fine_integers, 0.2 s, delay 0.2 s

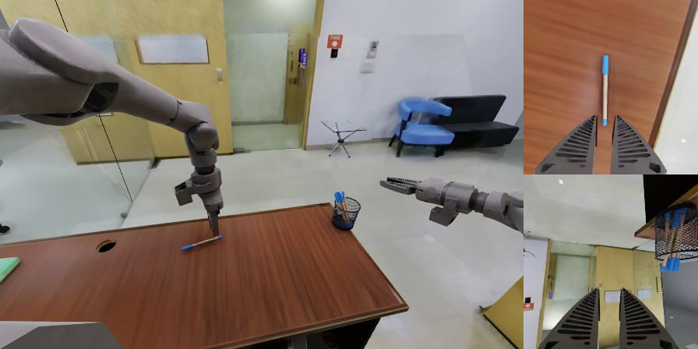R 428 -445 171, 83 49 -26, -51 86 0, 34. L 307 190 47, 1 0 -100, 91 42 1, 28. Base. Camera -237 23 589, 86 0 -50, 0 -100 0
42845,-44540,17095,-4899,17881,3727,3417,30731,18961,4672,16882,26420,48,2799,0,0,0

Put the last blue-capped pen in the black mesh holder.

42838,-44537,17087,-4909,17903,3732,3630,30562,18988,2117,16894,26427,95,2834,-11,3,-2
